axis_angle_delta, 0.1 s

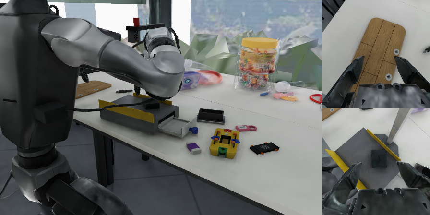R 267 -104 99, 37 51 -77, 81 -59 -1, 78. L 286 312 50, 56 25 -79, 42 -91 2, 69. Camera -289 -607 359, 71 59 -38, 64 -77 0

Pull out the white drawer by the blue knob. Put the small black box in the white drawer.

right position: 0.0 0.0 0.0; gripper: 7.8
left position: -0.2 0.7 0.0; rotation: 0.68 0.28 0.67 1.2; gripper: 7.0
